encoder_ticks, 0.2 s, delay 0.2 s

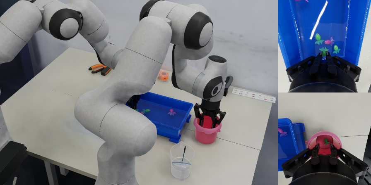R joints -15 40 0 -120 0 159 -57, 539 -401 76, -1 0 -100, -6 -100 0, 40. L joints -27 54 0 -94 -7 139 23, 547 -48 45, -18 1 -98, -98 1 18, 12. Camera -643 -614 1130, 73 33 -60, 41 -91 0
1874,2500,2046,683,2047,3857,1397,40,1738,2661,2046,975,1973,3624,2314,12

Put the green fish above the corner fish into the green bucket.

1879,2423,2050,646,2046,3827,1405,52,1742,2589,2051,953,1976,3576,2315,0
